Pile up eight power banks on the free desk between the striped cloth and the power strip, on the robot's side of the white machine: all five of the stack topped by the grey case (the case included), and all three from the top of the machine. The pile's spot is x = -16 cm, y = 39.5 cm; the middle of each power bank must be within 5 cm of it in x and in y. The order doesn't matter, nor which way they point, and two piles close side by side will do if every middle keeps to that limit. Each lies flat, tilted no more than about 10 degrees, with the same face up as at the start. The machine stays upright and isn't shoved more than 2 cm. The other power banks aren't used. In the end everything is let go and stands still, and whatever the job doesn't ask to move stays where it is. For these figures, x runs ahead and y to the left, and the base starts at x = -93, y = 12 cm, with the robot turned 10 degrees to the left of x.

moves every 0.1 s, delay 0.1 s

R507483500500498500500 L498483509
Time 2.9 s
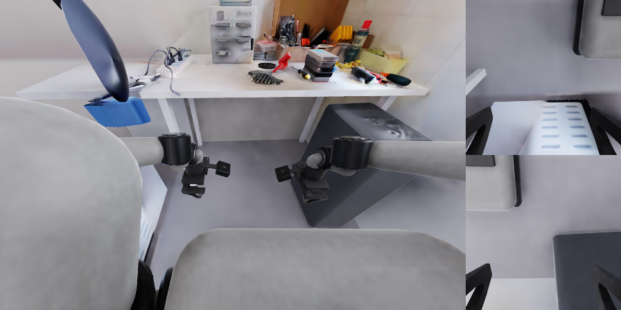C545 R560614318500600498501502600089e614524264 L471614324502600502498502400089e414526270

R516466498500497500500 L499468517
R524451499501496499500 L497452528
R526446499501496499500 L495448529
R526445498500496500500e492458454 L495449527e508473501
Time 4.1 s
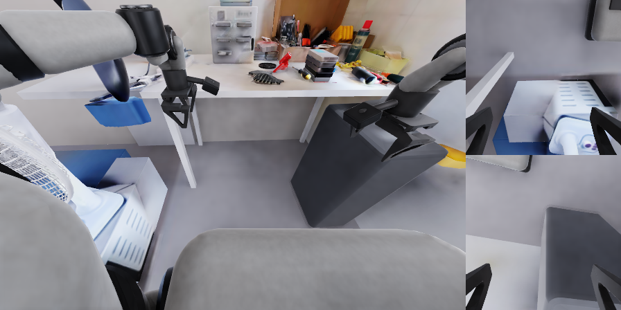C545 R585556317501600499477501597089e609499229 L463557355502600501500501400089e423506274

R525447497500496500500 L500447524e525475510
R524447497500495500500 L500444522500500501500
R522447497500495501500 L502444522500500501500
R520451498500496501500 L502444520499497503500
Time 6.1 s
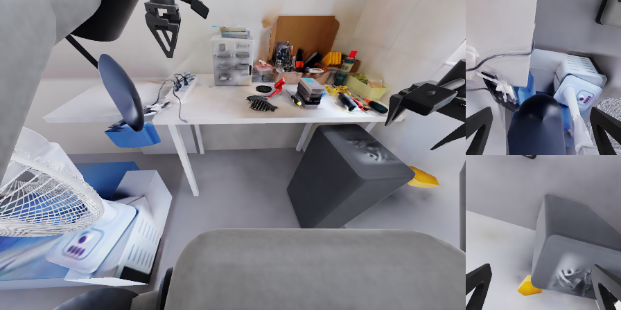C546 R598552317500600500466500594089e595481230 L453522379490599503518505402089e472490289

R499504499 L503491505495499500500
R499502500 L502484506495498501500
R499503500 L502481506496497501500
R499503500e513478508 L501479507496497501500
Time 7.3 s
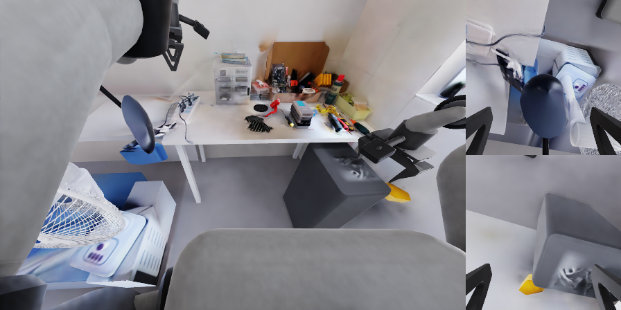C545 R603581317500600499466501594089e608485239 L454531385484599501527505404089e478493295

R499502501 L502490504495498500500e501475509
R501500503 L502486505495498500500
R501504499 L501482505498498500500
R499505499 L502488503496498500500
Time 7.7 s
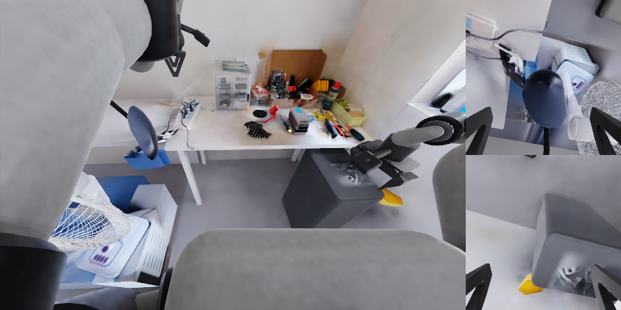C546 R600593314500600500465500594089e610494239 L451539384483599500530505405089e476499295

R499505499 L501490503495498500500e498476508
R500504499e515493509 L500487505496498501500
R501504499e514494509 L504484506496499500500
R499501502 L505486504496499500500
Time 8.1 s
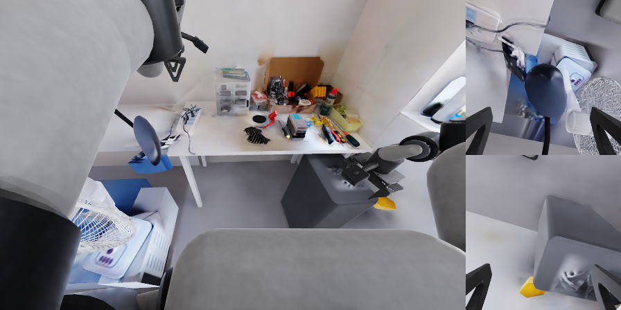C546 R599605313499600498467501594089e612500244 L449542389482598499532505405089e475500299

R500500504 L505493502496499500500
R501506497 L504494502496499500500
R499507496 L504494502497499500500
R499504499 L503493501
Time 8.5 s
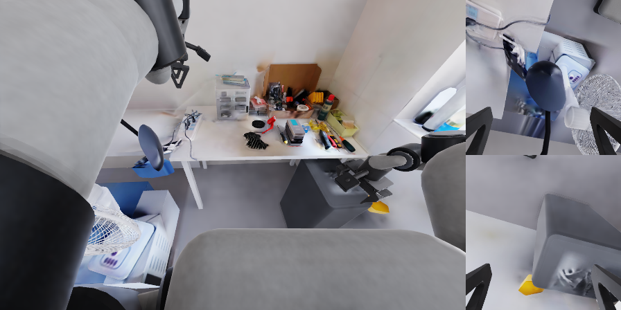C545 R599613320499600499466501594089e615506252 L449549395481598496533503406089e474503306

R500505501 L503496501
R500506499 L502498501
R499505499 L503498501
R500503499 L503498501
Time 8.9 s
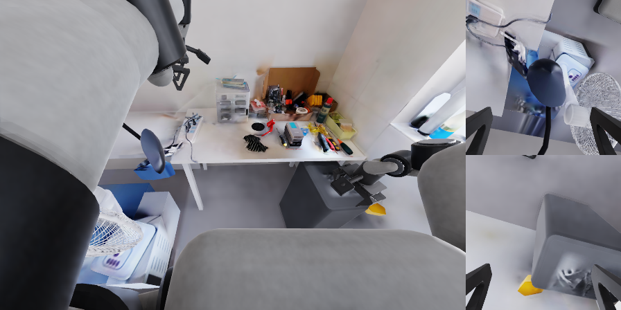C545 R599617316500600500466500594089e616508250 L449550391481598496534502406089e473503302

L503498501498499500500
R500502501 L503501500
Re502502499 L503503499
Re500503497 L506503499
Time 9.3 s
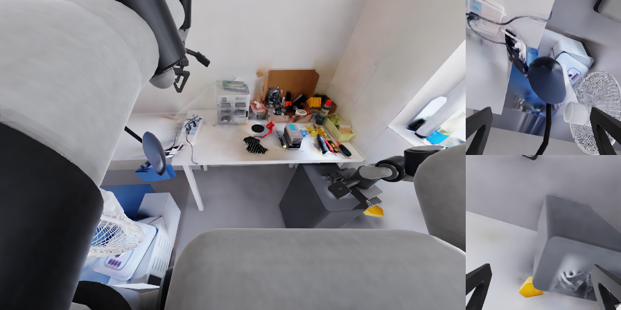C545 R601622314499600499466500594089e619512249 L449552389480598496535503406089e474504301

R499499504 L505504499
R500499504 L504505499
R500502496 L504505499
R500503495 L503504499
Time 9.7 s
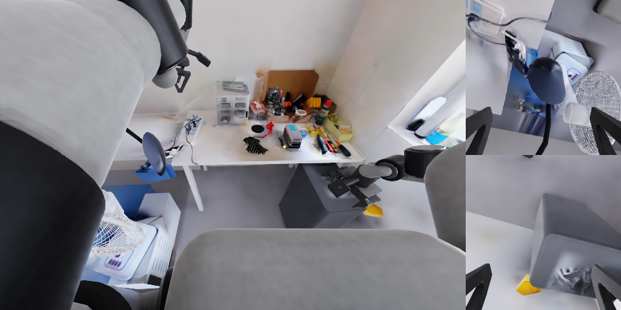C545 R600622315499600501465499594089e619513249 L450554389481598495535502407089e475505301

L502501499
R501498501
hold
hold
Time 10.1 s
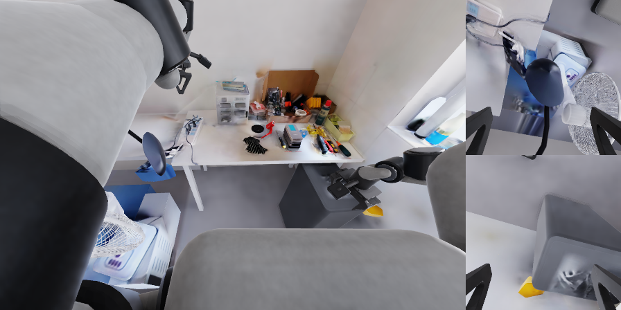C545 R600622315500600500465500594089e619514249 L451554389481598494536501407089e475505301

hold
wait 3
B505501496
B510503491
B514504487
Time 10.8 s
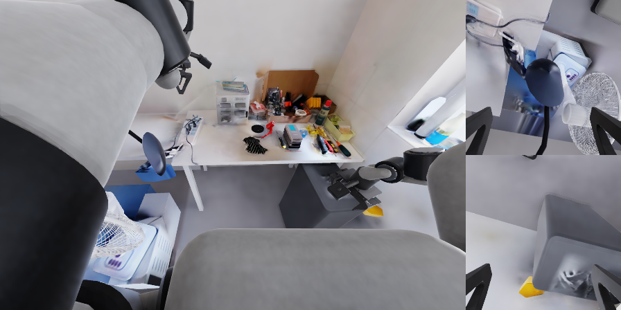C545 R600622315500600500466500594089e619514249 L451554389481598494535501406089e476505302

B518505488
B519505485
B519506485
B519506485
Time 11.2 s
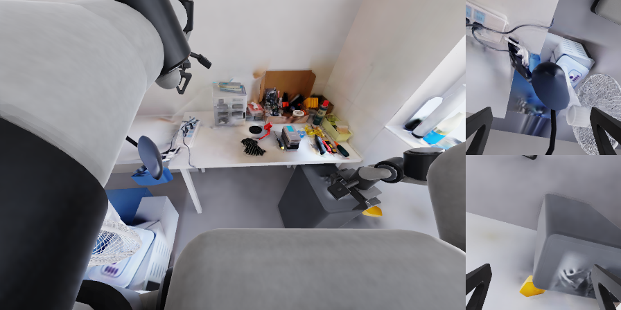C545 R600618319500600500465500594089e619509252 L450550393481598494536501407089e475501305

B519506485
B519506485
B519506485
B519506485
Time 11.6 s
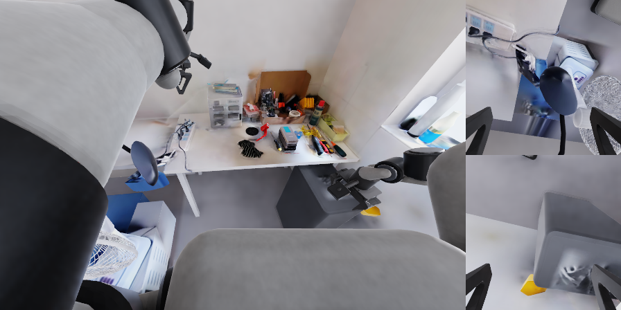C545 R600624318500600500467500594089e618516251 L451557394481598494534501406089e475507306

B519506485
B518506485
B518506485
B518506485
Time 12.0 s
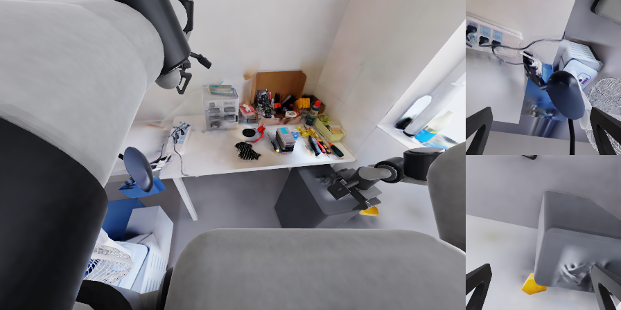C545 R599624318500600500465500594089e618516252 L449556391481598494536501407089e475507304

B519506485
B519506485
B519506485
B519506485
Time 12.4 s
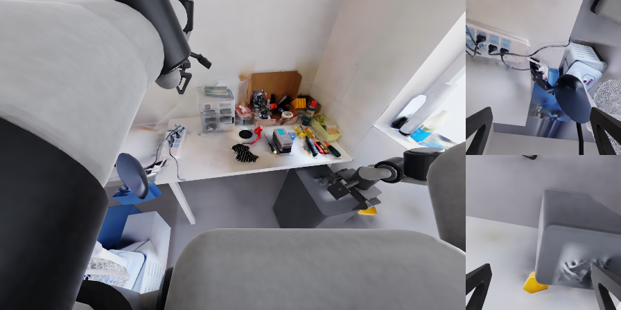C545 R602624316500600500467500594089e620516249 L453557392481598494534501406089e477507304

B519506485
B519506485
B519506485
B519506485
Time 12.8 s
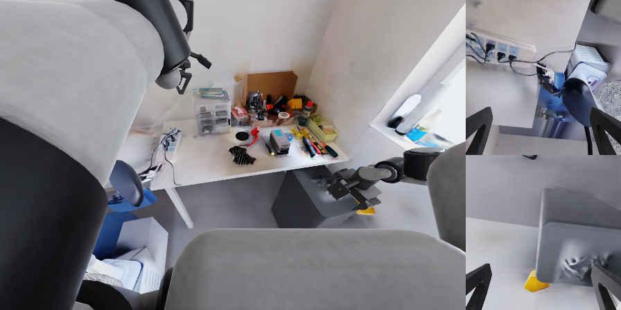C546 R601624317500600500467500594089e619516250 L452557393481598494534501406089e476507305

B518506485
B518506485
B518506485
B519506485
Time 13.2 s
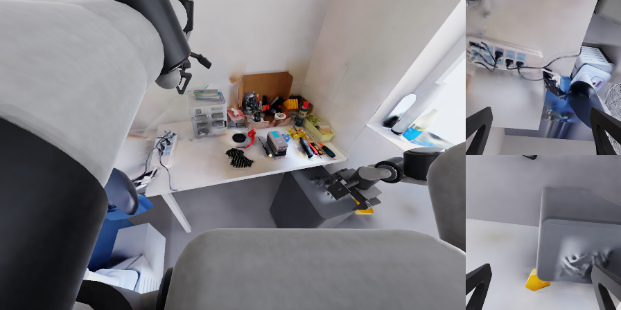C546 R600625317500600500467500594089e618516250 L451557393481598494534501406089e475508305

B519506485
B519507485
B519507485
B519507485
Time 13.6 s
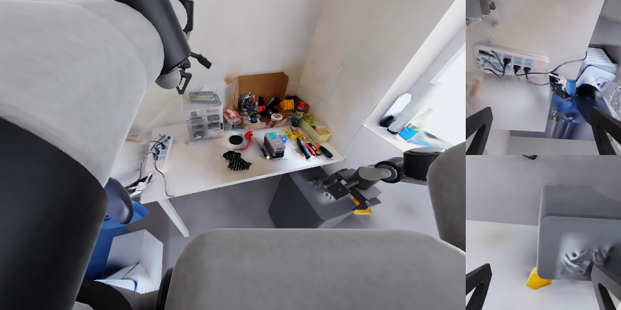C546 R599626314500600500467500595089e617517248 L451558391481598494534501406089e474508303

B519506485
B519506485
B518506485
B518506485
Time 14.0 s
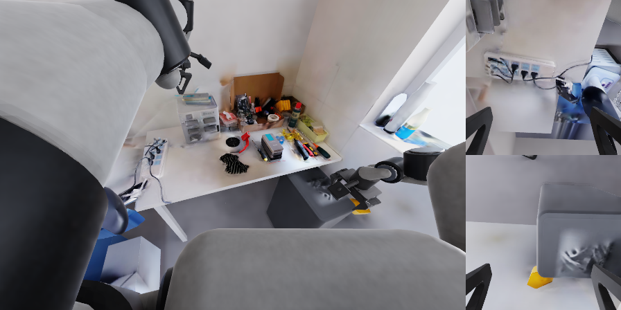C546 R601624316500600500466500594089e620515250 L452556391481598494535501406089e476507303

B518506485
B518506485
B519506485
B519506485
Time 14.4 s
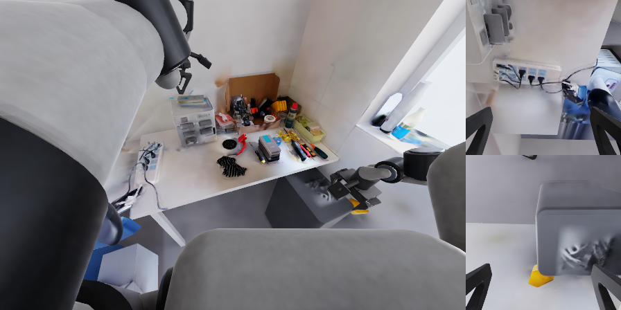C546 R598628319500600500466500594089e617520253 L449560394481598494535501406089e473511306

B519506485
B519506485
B519506485
B519506485
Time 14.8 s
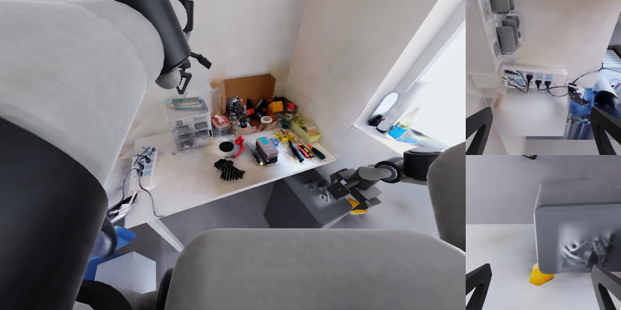C546 R602627313500600500467500594089e620518246 L453559389481598494534501406089e477510301

B519506485
B519506485
B518506485
B518506485
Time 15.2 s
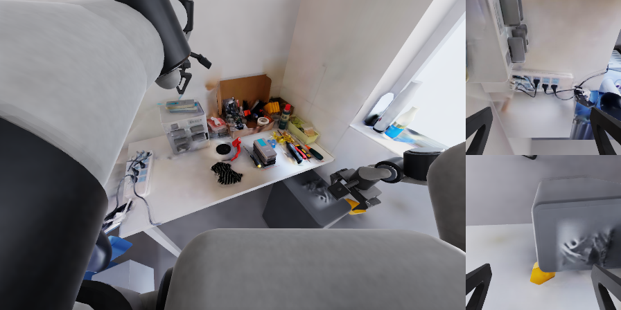C546 R600623316500600500466500594089e618515249 L450555391481598494535501406089e475506303

B519505485
B519505485
B519505485
B519505485
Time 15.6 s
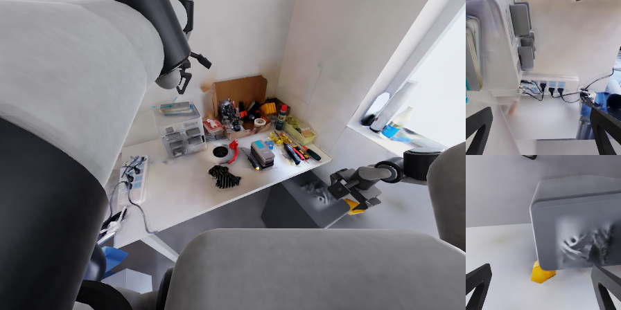C546 R601622316500600500466500594089e619514250 L452555392481598494535501406089e476505304

B519505485
B519505485
B519505485
B519505485
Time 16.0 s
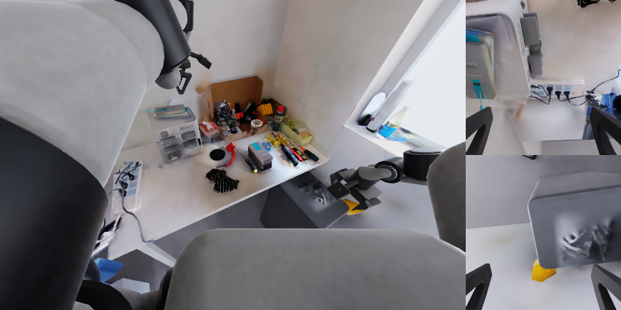C545 R596624316500600500467500594089e614515250 L448556393481598494534501406089e471507305

B519505485
B519505485
B519505485
B519505485
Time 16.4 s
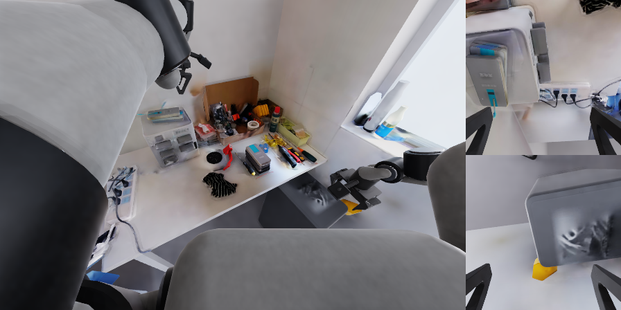C545 R599624318500600500467500594089e617516252 L450556394481598494534501406089e474507306

B519505485
B519505485
B519505485
B519505485
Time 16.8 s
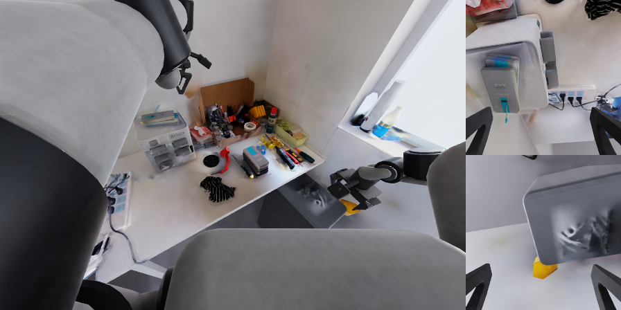C546 R600624316500600500466500594089e618515250 L450556391481598494535501406089e475507304

B519505485
B519505485
B519505485
B519505484
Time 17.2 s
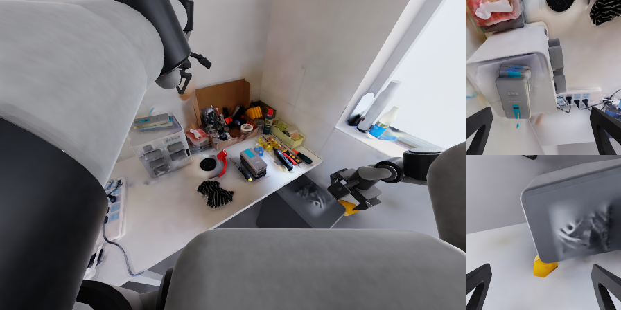C545 R600620317500600500467500594089e618512250 L451552394481598494534501406089e475503306

B520505485
B520505485
B520505485
B519505485
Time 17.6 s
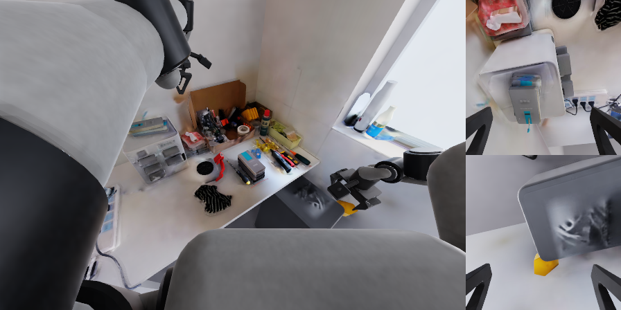C546 R600624316500600500465500594089e620516249 L450557389481598494536501407089e476507301

B519505485
B519505485
B519505485
B514504489
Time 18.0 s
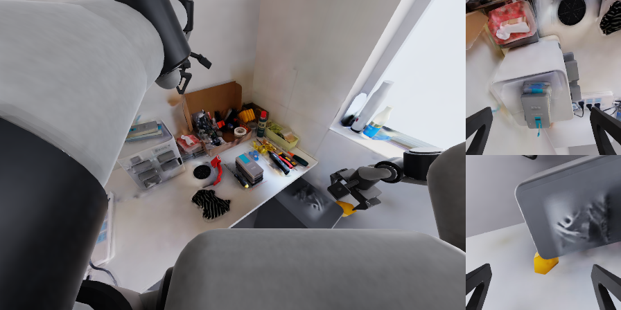C545 R600617316500600500467500594089e618508249 L451549391481598494534501406089e474500303

B509502494
B505501498
hold
hold
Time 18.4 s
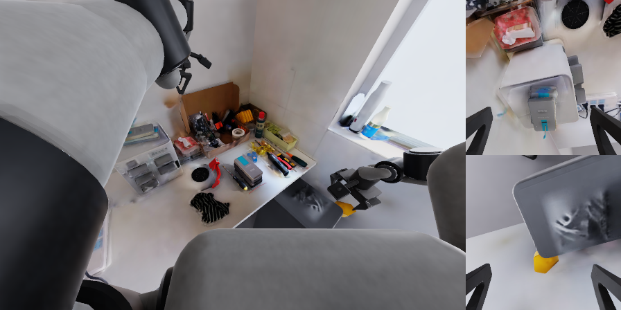C545 R601623316500600500465500594089e621514250 L450555389481598494536501407089e476506302

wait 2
L496500501e496500500
L487501502501499501500e486502501
L473503503502498502500e474506500
L455508499502496502500e461509499
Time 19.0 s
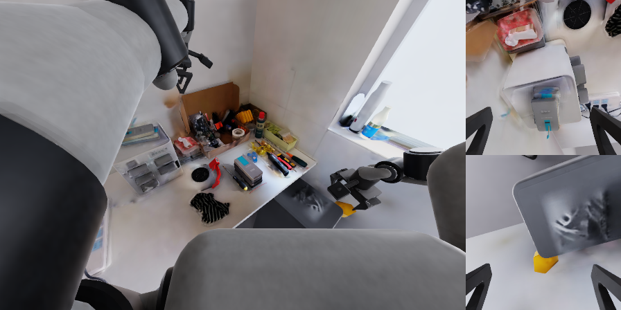C545 R601623316500600500465500594089e621514250 L450555391480598495534503406089e471507301

L443514494501495503500e452511495
L440520488500496504500e449513491
L442525481499496504500e449513487
L445528474497496503500e451512483
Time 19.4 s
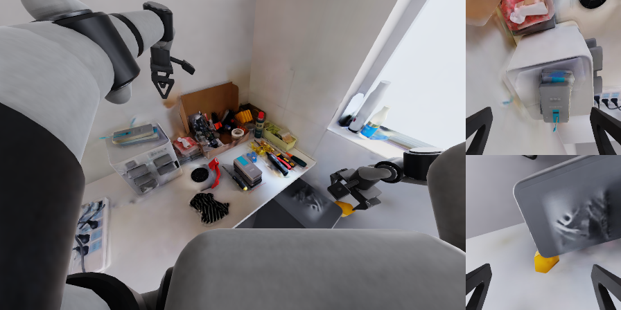C545 R601623316500600500465500594089e621514250 L429561387476597496538505407089e454511298

L451528470496496502500e456511481
L459528469496497502500e463509481
L470523473496498502500e472506483
L481515482497498501500e484504489
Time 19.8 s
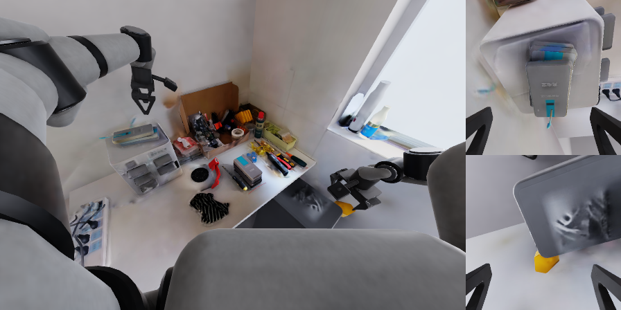C545 R601623316500600500465500594089e621514250 L415572376473596490540501408089e441515292

L491506491e493501495
L497502496
L499501498
L498501498
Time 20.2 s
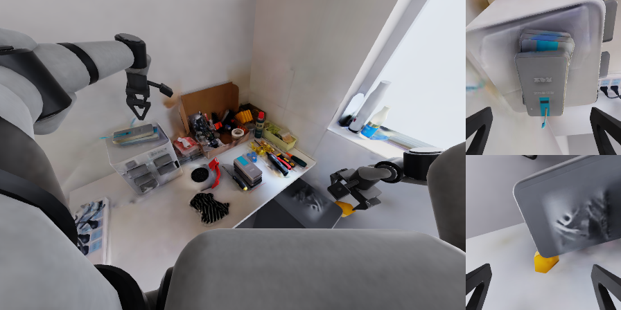C545 R601623316500600500465500594089e621514250 L413573375473596489541501409089e438515290

L498501498
L498501498
hold
hold
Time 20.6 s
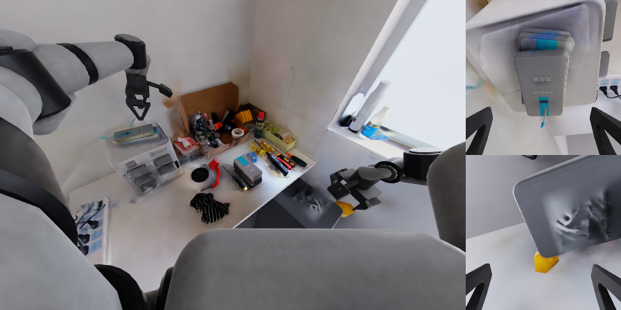C545 R601623316500600500465500594089e621514250 L413573374473596488541501409089e437516290

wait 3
L495509498
L490518496
L486527493
L486528493499498500500e500505501
